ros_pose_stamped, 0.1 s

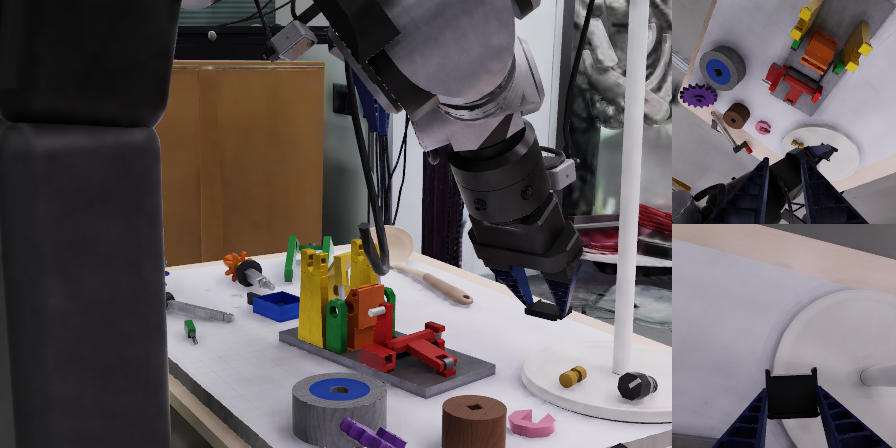R 437 -108 75, 56 22 -80, 36 -93 -1, 39. L 296 23 266, -9 -32 -94, 75 59 -28, 26. Camera -261 -909 385, 47 86 -21, 88 -48 0
right_pose: {position: {x: 0.4374, y: -0.1081, z: 0.0753}, orientation: {x: -0.932, y: -0.172, z: -0.314, w: 0.061}}
right_gripper: {position: 0.0395}
left_pose: {position: {x: 0.2956, y: 0.0234, z: 0.2662}, orientation: {x: 0.417, y: 0.893, z: -0.169, w: 0.027}}
left_gripper: {position: 0.0265}

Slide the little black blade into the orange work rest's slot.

right_pose: {position: {x: 0.4267, y: -0.1037, z: 0.0836}, orientation: {x: -0.918, y: -0.195, z: -0.338, w: 0.076}}
right_gripper: {position: 0.0000}
left_pose: {position: {x: 0.2951, y: 0.0203, z: 0.2641}, orientation: {x: 0.417, y: 0.893, z: -0.170, w: 0.027}}
left_gripper: {position: 0.0263}
